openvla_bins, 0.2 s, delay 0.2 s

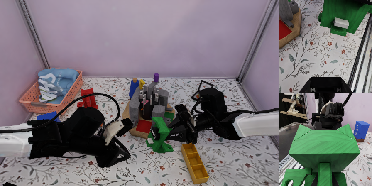R 81 135 597, -95 29 -13, -29 -62 73, 14. L -52 190 595, 71 37 60, 43 45 -78, 43. Camera 679, 0 -76 -65

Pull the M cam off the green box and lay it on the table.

127 127 128 128 127 128 0 121 138 141 106 91 137 0
